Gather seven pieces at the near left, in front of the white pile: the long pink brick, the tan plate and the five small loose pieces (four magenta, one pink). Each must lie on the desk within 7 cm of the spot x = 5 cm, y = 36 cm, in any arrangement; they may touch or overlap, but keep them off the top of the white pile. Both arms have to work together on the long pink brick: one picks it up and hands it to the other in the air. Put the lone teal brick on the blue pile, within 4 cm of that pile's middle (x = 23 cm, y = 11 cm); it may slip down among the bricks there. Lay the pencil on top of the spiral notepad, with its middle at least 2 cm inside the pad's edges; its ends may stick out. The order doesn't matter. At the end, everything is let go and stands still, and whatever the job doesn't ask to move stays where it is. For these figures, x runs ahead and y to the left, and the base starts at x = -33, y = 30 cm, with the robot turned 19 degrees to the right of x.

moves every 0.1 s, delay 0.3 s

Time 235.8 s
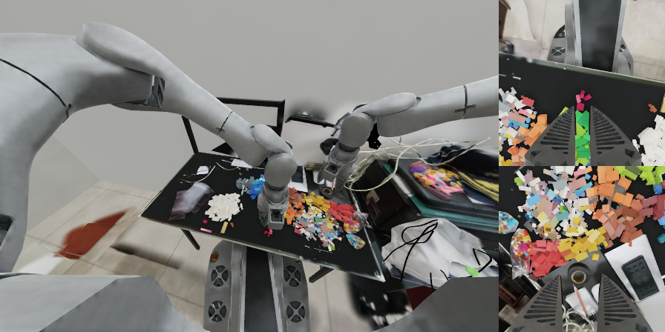C541 R589622357515598514430500572069e628504284 L520636318500600500400500504025e454495321 E500542

R500498501
hold
hold
hold
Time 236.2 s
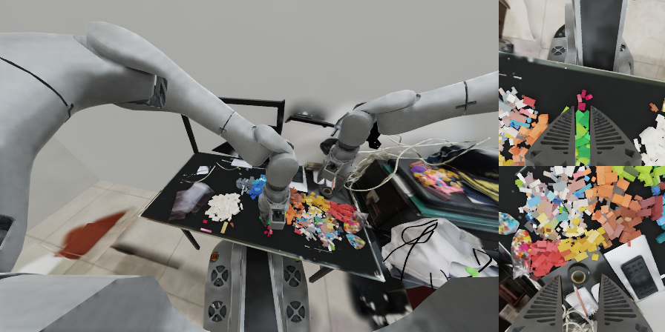C541 R589621357515598514430500572069e627502284 L521636318500600500400500504025e455495321 E500542

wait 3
L501508499
L501517499
L500518498
L500514498
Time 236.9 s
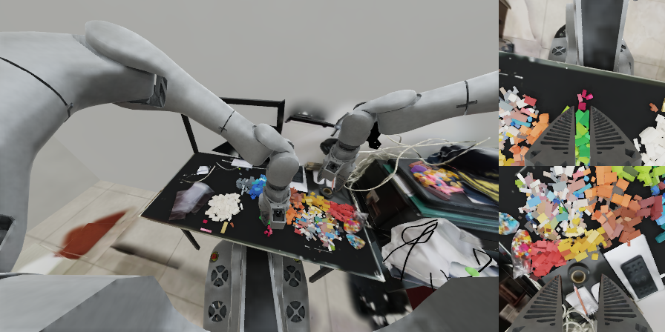C541 R589621357515598514430500572069e627502284 L521636318500600500400500504025e455496321 E500542

L500510499
L500508499
L500506500
L500506500
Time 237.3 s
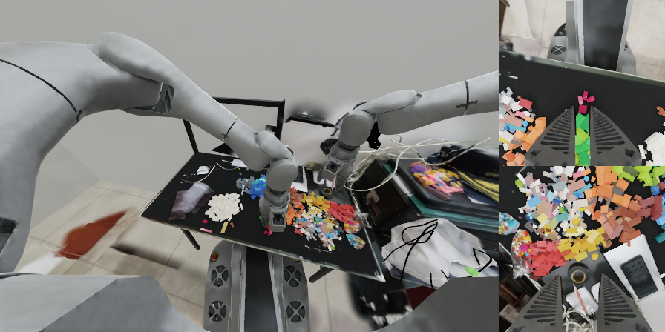C541 R589621357515598514430500572069e627502284 L522641318500600500400500503025e457498321 E500542

L499506500
L499505499
L500504499
L500504500
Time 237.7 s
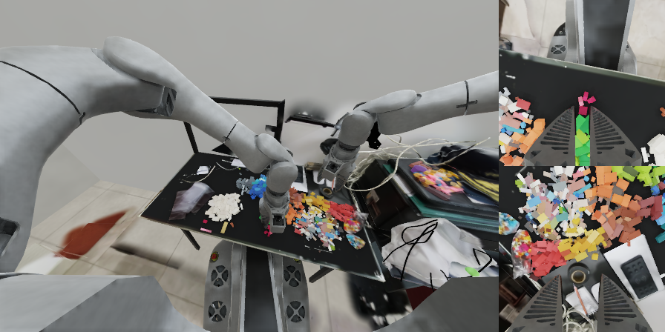C541 R589621357515598514430500572069e627502284 L522642318500600500400500503025e457500322 E500542

L500504500
L499503499
L499503499500501500495
L499503499500501500495
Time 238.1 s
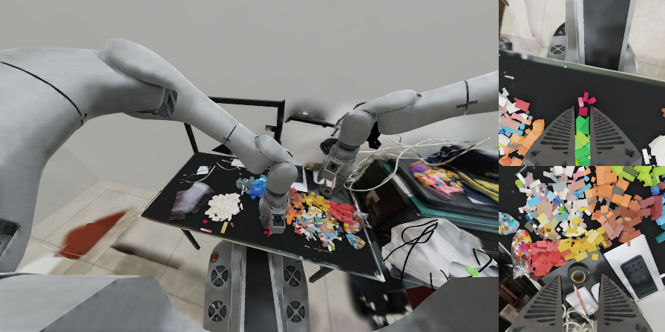C541 R589621357515598514430500572069e627502284 L522643318500600500400500503025e457500322 E500542

L499502499500501500494
L498502499500501500494
L498502499500501500494
L498502498500501501494
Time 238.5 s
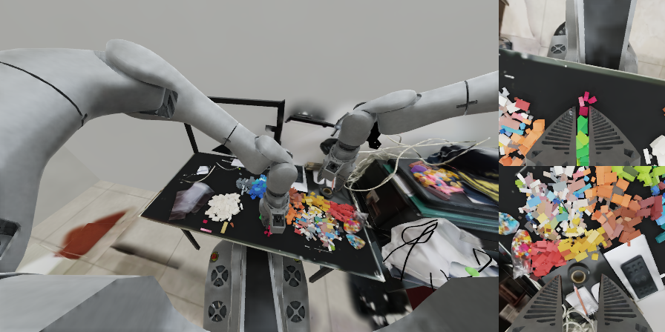C541 R589621357515598514430500572069e627502284 L522643318500600500400500504019e458500322 E500542

L498501498499500501495
L497501498499500501495
L497501498499500500495
L498501498500500500495
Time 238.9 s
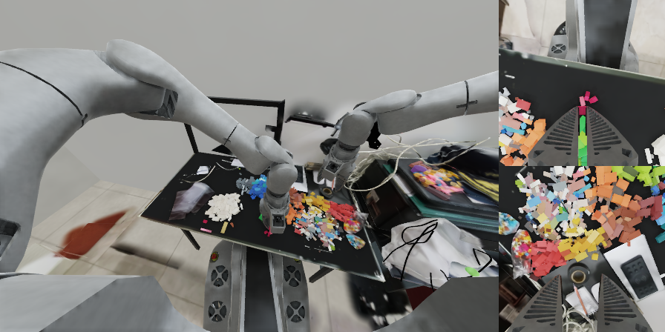C541 R589621357515598514430500572069e627502284 L522644318500600501400500504010e458500322 E500542

L498501498500500501495
L498494498
L499487498
L500479499
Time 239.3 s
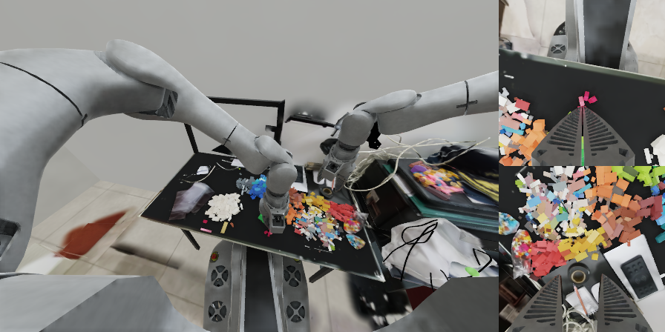C541 R589621357515598514430500572069e627502284 L522644318500600501400500504000e457500322 E500542

L500475500
L500483500
L500493500
L500498499
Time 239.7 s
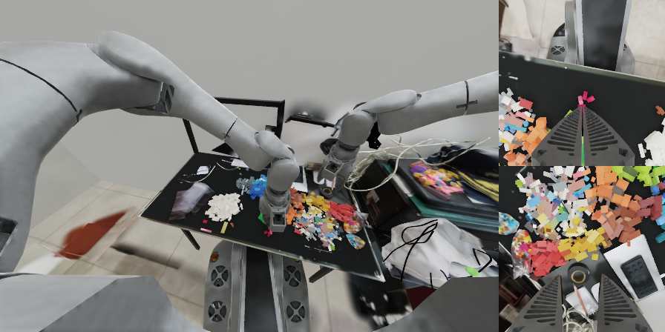C541 R589621357515598514430500572069e627502284 L522639318499600500400499504000e457498321 E500542

L501498499
hold
hold
hold
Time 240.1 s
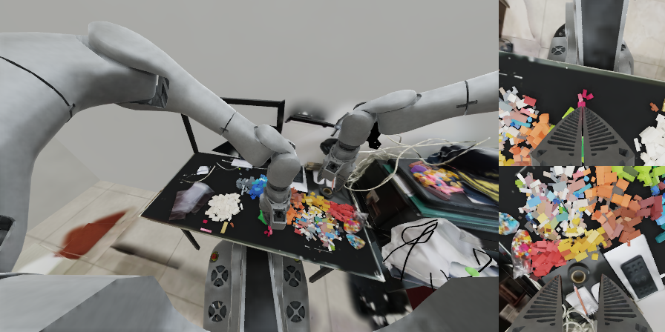C541 R589621357515598514430500572069e627502284 L522636318499600501400499504000e456495321 E500542

hold
L500500500500500500528
L500500500500500500528
L500500500500500500519
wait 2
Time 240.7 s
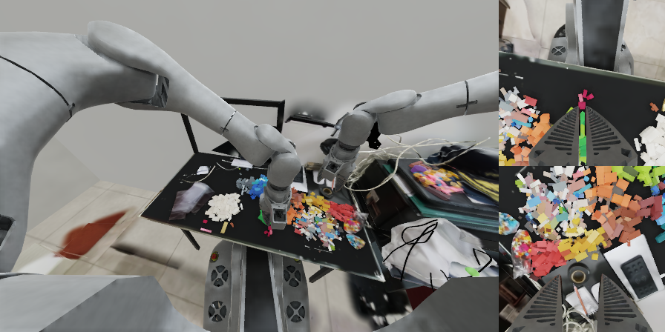C541 R589621357515598514430500572069e627502284 L522636318499600501400499504024e456495321 E500542

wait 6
L501509500500504499500
L501518500499508499500
L500519500500506500500
L501514499
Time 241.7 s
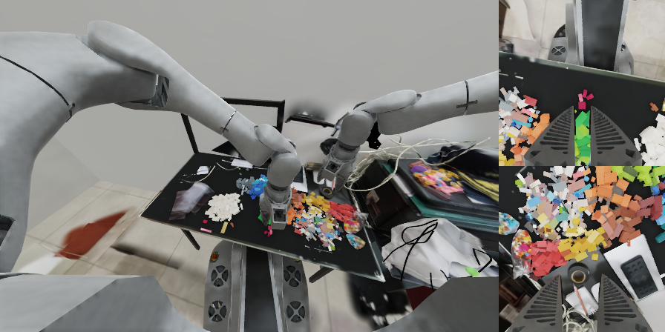C541 R589621357515598514430500572069e627502284 L522636318500600500400500505027e456496321 E500542

L501510500
L500508502
L500507502
L500506503
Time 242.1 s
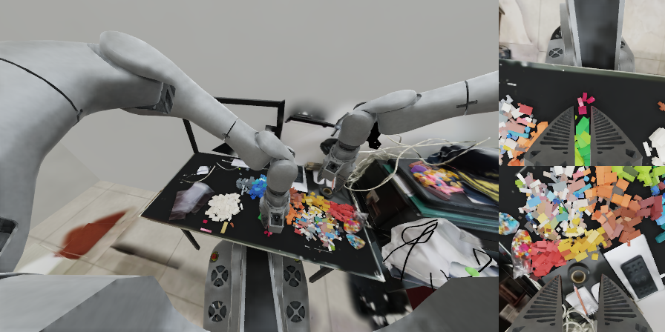C541 R589621357515598514430500572069e627502284 L522641317500600500401500512027e457498321 E500542

L500506503
L500505502
L501505501
L501504502
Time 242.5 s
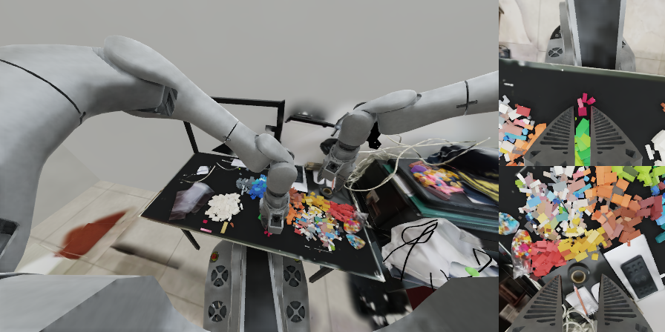C541 R589621357515598514430500572069e627502284 L522643317500600500401500512027e458499322 E500542

L500504503
L500503503
L500503502500500500495
L500502502500500500495
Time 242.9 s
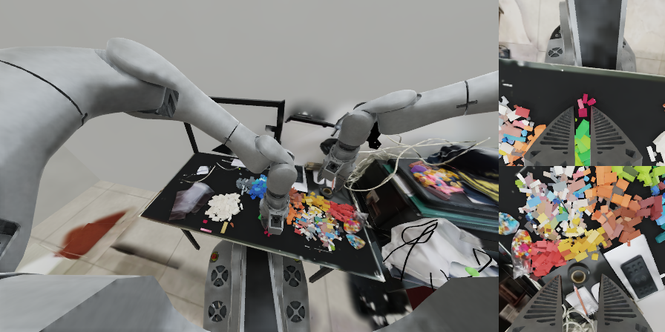C541 R589621357515598514430500572069e627502284 L522644317500600500401500512027e458500322 E500542

L500502501500500500494
L500502500500500500494
L500501501500500500494
L500501501500500500494
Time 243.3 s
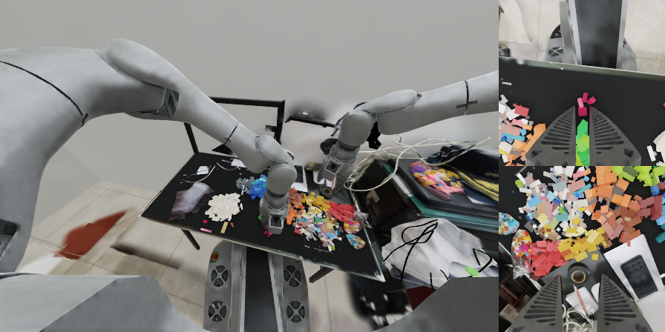C541 R589621357515598514430500572069e627502284 L522644318500600500401500511021e458500322 E500542

L500499501500500500495
L500499500500500500495
L500499500500500500495
L500499500500500500495
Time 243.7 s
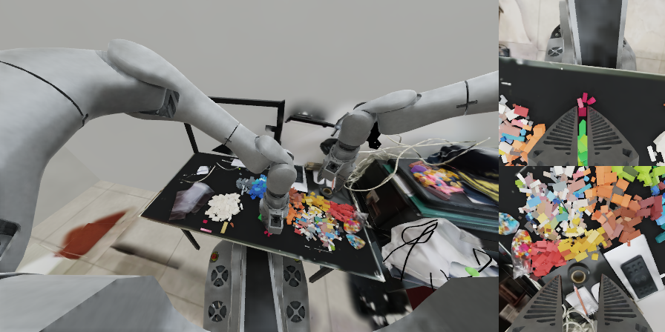C541 R589621357515598514430500572069e627502284 L522644318500600500401500511013e458500322 E500542

L500492500500500500507
L500485500
L500478501
L499475500
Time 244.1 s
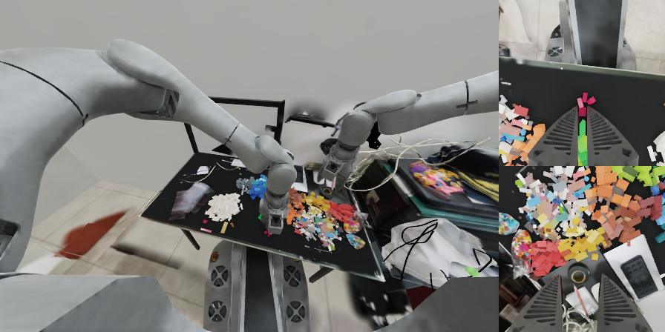C541 R589621357515598514430500572069e627502284 L522644318500600500401500512013e458499322 E500542

L499483500
L499493500
hold
hold
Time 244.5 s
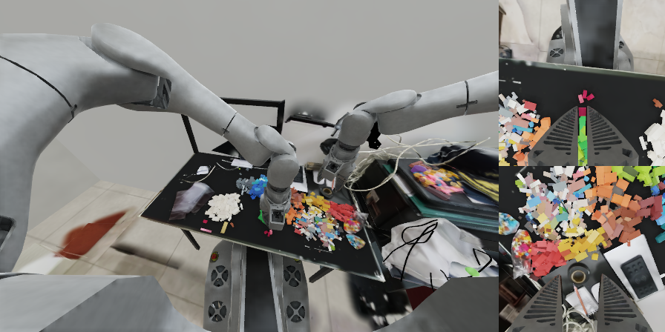C541 R589621357515598514430500572069e627502284 L522637318500600500401500511013e456496321 E500542

hold
hold
hold
hold
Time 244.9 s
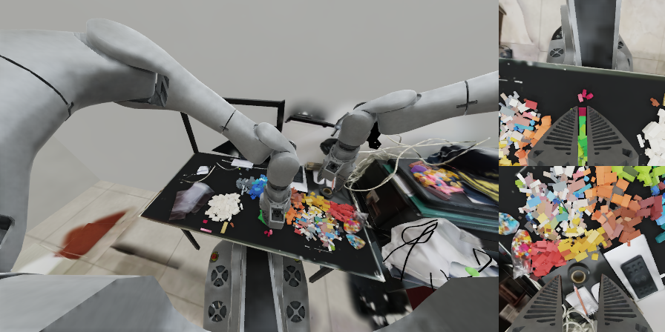C541 R589621357515598514431500572069e627502284 L522635318500600500401500511013e454494321 E500542

L485500501
L470500503500501500500
L472500505
L473499505501502500500
L468500505
L466500505500502499500
L465499506
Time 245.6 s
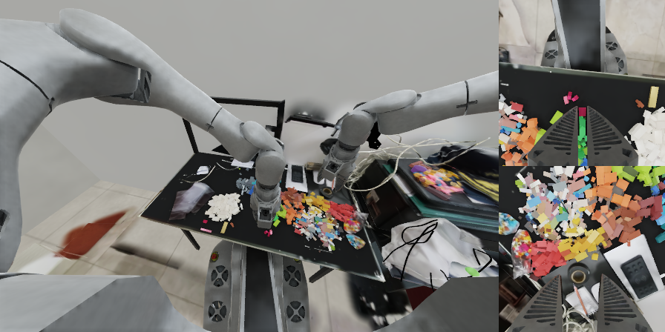C541 R589621357515598514431500572070e627502284 L512635318499600500401499513013e448492320 E500542

L464499506501501500500
L466499506501501500500
L466499505500502500500e466500490
L464499505e464501488
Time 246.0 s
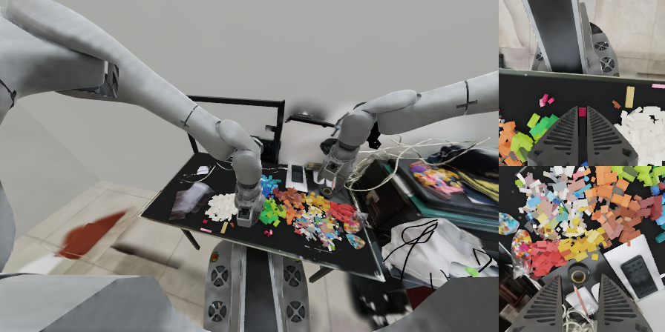C541 R589621357515598514431500572070e627502284 L498636319500600499401500515013e437490318 E500542

L464500503500501500500
L465499504501502499500
L465499506
L466499505500501500500
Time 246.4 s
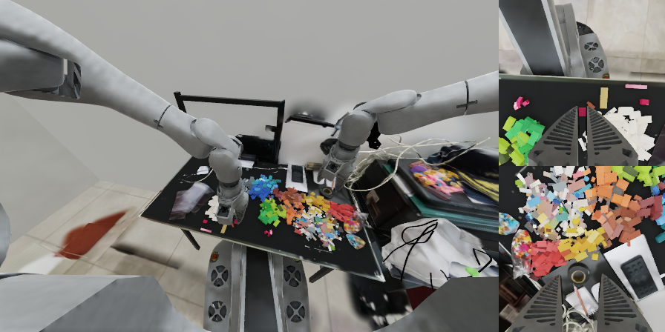C541 R589621357515598514431500572070e627502284 L484635320499600499402499517013e425489314 E500542

L466499506500501500500
L464500507501502500500e471502481
L467500507e473503481
L476508504
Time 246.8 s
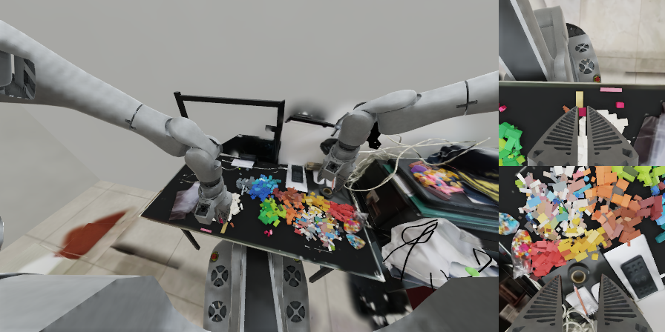C541 R589621357515598514431500572070e627502284 L470635321499600499402500520013e415487308 E500542

L482514505
L490516503
L495515500
L498513500
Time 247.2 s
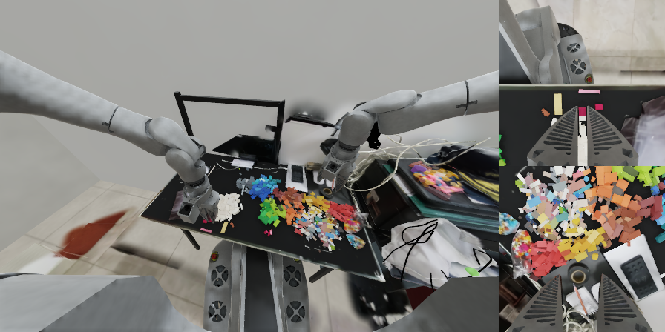C541 R589621357515598514431500572070e627502284 L459637322500600500402500522013e407488303 E500542

L498510501
L498508501
L498506502
L499504502
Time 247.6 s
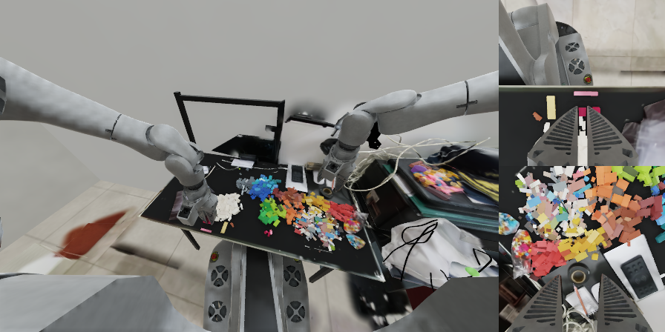C541 R589621357515598514431500572070e627502284 L458641322500600500402500522013e406491304 E500542

L499503502
L499503502500501500514
L498503502500501500507
L498502502
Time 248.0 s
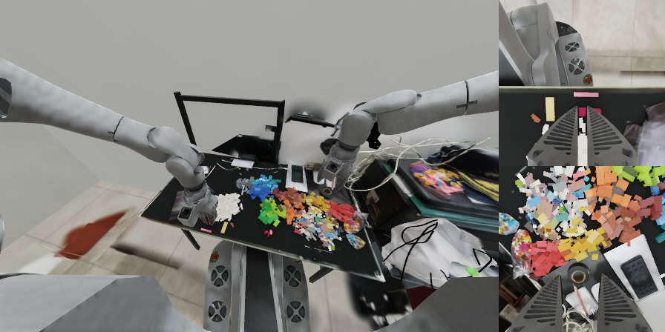C541 R589621357515598514431500572070e627502284 L457643322500600500402500522013e406492304 E500542

hold
hold
hold
hold
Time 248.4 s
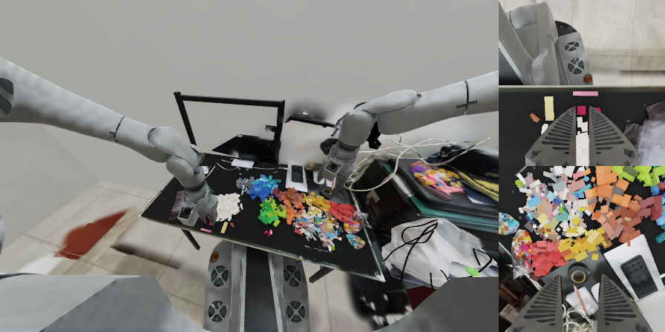C541 R589621357515598514431500572070e627502284 L457643323500600500402500522020e407492304 E500542

L502485499500503500508
L505470499500506500508
L520475498500510500505
L532487498501514499500e518495512
L530496493500513500500e519501514
L529501490499513501500
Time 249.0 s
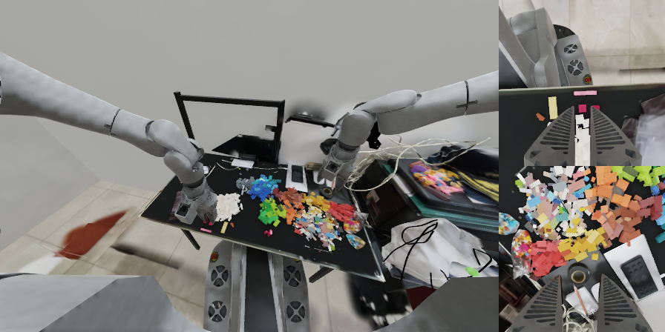C541 R589621357515598514431500572070e627502284 L459637323500600500404500528026e408489304 E500542

L533502491499514500500
L530502491499513500500
L531502492499513501500
L534501493499515501500
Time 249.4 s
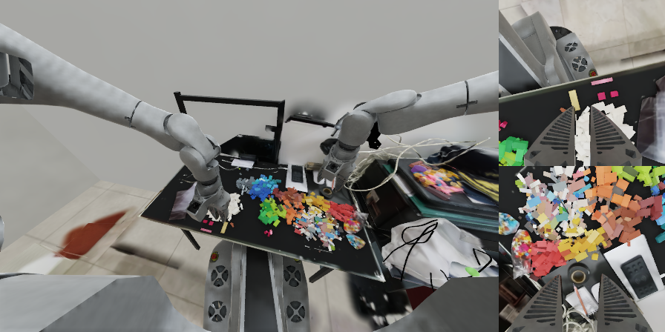C541 R589621357515598514431500572070e627502284 L473635321500600501412500547026e418487310 E500542

L531501492499513500500e527505512
L531502492499513500500e526507511
L533502493500514500500
L530502494500513500500
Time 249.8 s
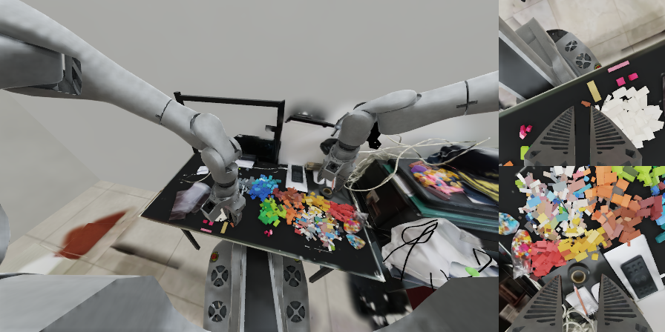C541 R589621357515598514431500572070e627502284 L486635319500600501422500563026e430488315 E500542

L530502493500513501500
L534501494500514501500
L531501494499513500500
L529502495500513500500
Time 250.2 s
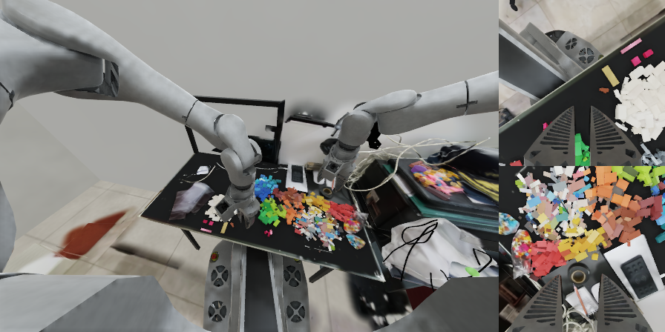C541 R589621357515598514431500572070e627502284 L497635318500600501433500574026e439490318 E500542

L528501495500512500500
L526501494500511500500
L520501496500508500500
L516501496500507500500e514508501
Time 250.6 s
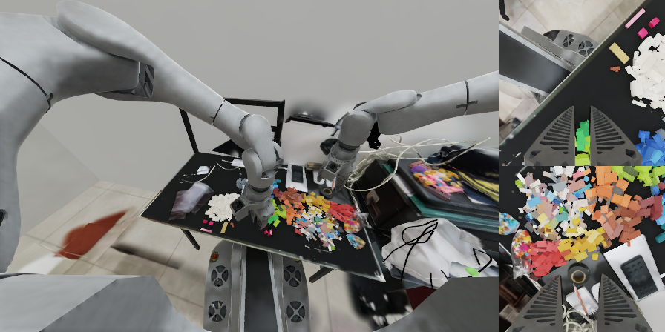C541 R589621357515598514431500572070e627502284 L511635316500600501449500586026e453491320 E500542

L514500498500506500500e511508501
L511501497499504501500
L509500498500503500500
L508500498500503500500
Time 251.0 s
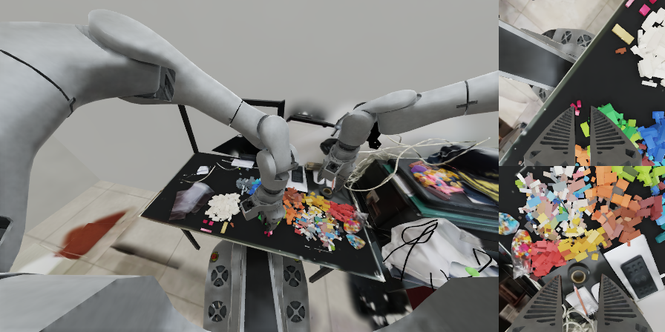C541 R589621357515598514431500572070e627502284 L517636315500600501458500591026e459493320 E500542

L507500499500503500500
L507500499500503500500
L506500498
L506499498500502500500
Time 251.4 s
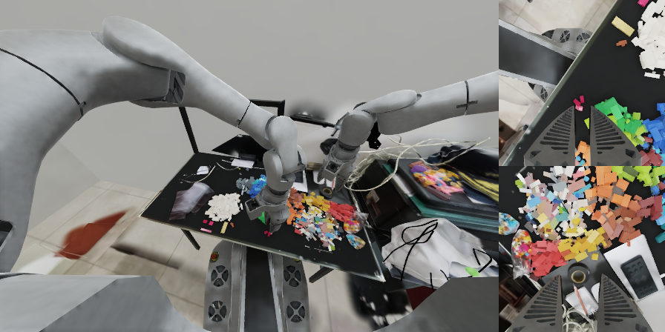C541 R589621357515598514431500572070e627502284 L520636314500600501462499592026e462494320 E500542

L504499499
L502500500
hold
hold
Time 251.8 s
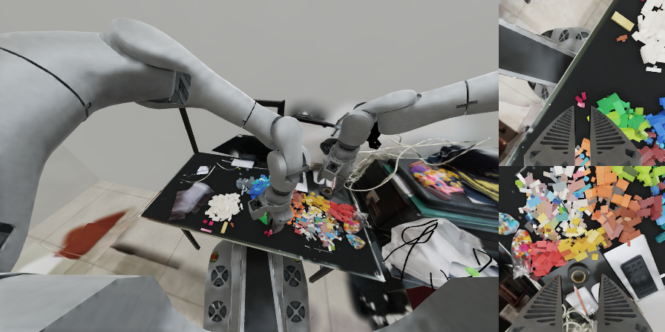C541 R589621357515598514431500572070e627502284 L522636314500600501465499594026e464495319 E500542

hold
L491502496500495500495
L481506493500490500495
L475508491499486500494
L476507492499486499494
L485510495500491499495
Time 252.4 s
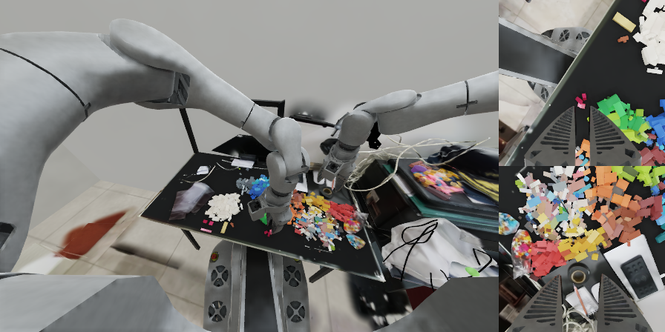C541 R589621357515598514431500572070e627502284 L521637313500600501461499592023e463495320 E500542

L495512497500496500500
L499511498
L500508500
L503504503
